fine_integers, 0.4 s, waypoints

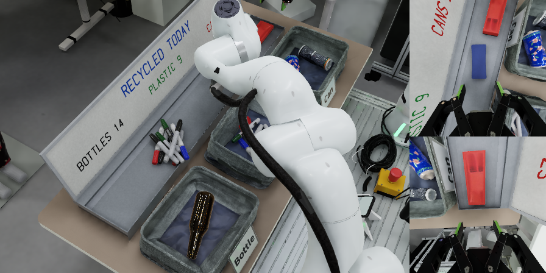R 601 -500 123, 0 -1 -100, 100 -1 0, 82. L 594 -151 124, 14 -37 -92, -95 -33 -1, 79. Camera 98 865 1199, 30 -52 -80, -86 -51 1
60052,-50021,12308,22288,22108,-124,8194,59383,-15116,12406,23385,-16707,4954,7917

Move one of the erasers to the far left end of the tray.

60030,-49932,12366,22277,22124,-67,8210,60956,-19489,10962,22557,-17463,4729,7932
